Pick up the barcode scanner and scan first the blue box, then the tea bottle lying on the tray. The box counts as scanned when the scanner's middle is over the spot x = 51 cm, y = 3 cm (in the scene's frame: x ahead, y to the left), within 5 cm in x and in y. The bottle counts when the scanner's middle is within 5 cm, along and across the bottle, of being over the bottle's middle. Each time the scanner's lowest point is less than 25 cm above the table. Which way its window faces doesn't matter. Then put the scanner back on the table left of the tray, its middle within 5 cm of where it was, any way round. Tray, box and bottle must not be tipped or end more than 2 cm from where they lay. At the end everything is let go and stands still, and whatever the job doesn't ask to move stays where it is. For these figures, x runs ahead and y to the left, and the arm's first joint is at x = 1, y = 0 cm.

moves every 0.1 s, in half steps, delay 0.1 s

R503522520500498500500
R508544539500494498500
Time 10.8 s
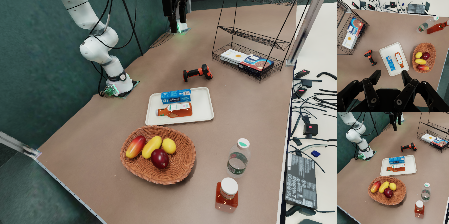C547 R497553400498600499458498409068e396490460

R509554547500494498500
R508564561498492496500
R504566568498492494500
R499566574499490492500
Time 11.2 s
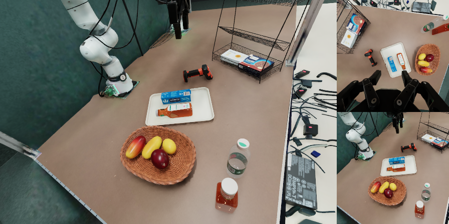C547 R500562405497600499462498407068e396490461

R492544560498494494500
R490544561501494492500
R494546564501492492500
R498556570501490490500
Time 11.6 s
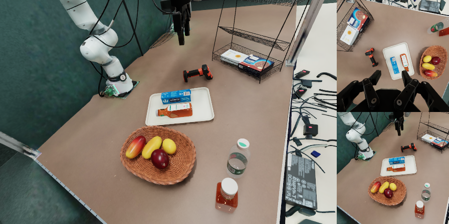C547 R501571413499600499467498406068e394489463

R496544562501492492500
R496548564501490490500
R496548566501490490500
R497556572501488490500
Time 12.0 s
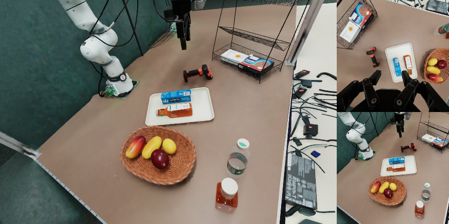C547 R503580420501600498472498404068e392489465

R494542560503490490500
R496544562503488490500
R496546564503486490500
R500554570503484490500
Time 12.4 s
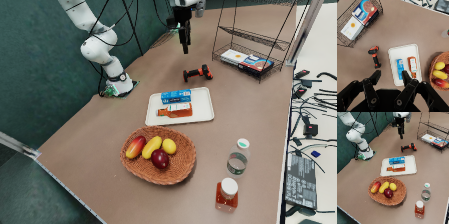C547 R504589428503600498478499403068e391489466

R496540560503488492500
R496544560503486492500
R500548560503486490500
R504556566503484490500
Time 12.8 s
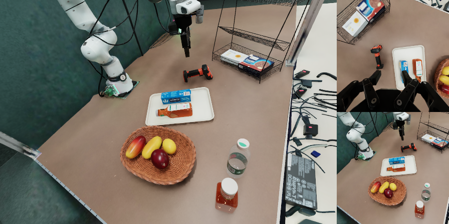C547 R505597436505600498484499401068e391489467

R501544554503488492500
R502550556503488492500
R508554557503488492500
R514566563503488492500
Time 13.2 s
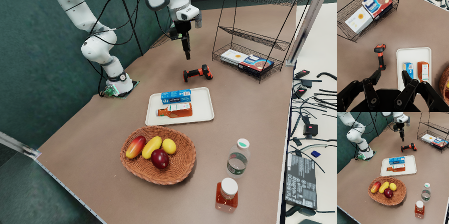C547 R505605443509600498490499401068e392489467

R511554553504490494500
R513560553504490496500
R515560553504492496500
R517562553502492496500
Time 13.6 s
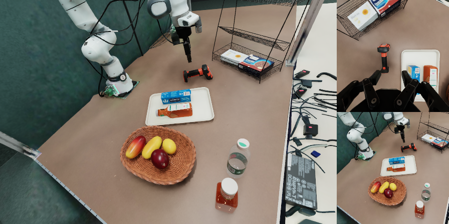C547 R507613450511599499496499400068e395490467

R515556551502494496500
R513550543
R512540535
R510532527
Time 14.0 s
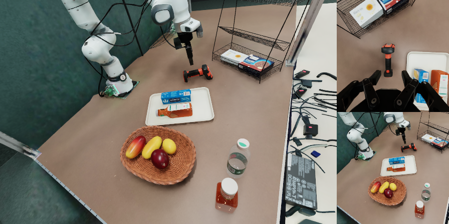C547 R509622457512599500500500400068e401491467

R509526523
R507520518
R505518516
R505516514
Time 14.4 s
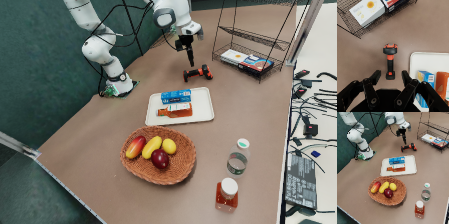C547 R510626460512599501499501400068e404492466

R505516514
R505516514
R505512510
R504508506
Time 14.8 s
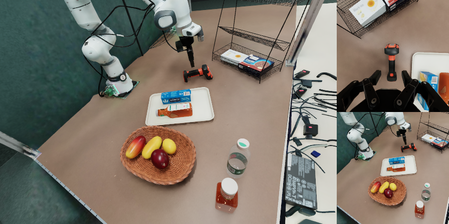C547 R510628462512599501499501400068e406492466

R504504504
hold
hold
hold
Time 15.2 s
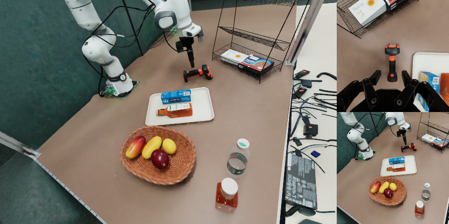C547 R510629462512599501499501400068e406492466

hold
hold
hold
hold
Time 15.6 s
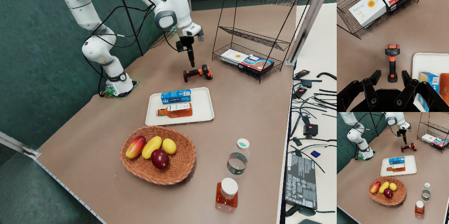C547 R511629463512599500499500400068e407492466

hold
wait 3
R514524497
R528550498
R536578496
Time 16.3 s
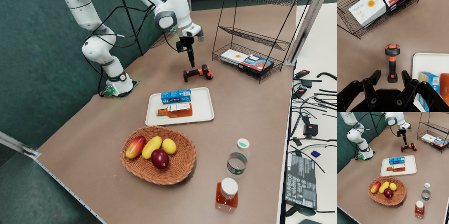C547 R511630463513599500499500400068e408493466

R542596497
R540584495
R538580494
R534574494
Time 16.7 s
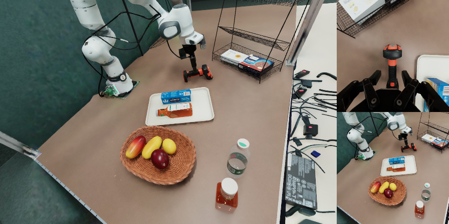C547 R514642463513599500499500400068e417497463

R528564494
R524556496
R520534495
R518516493
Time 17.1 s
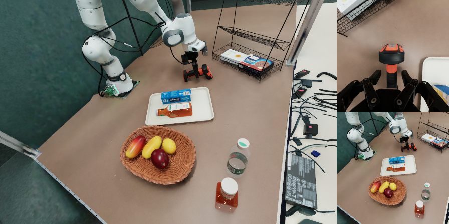C547 R516652463513599500499501400068e426502462

R516502493
R517496491
R515496491
R512496493
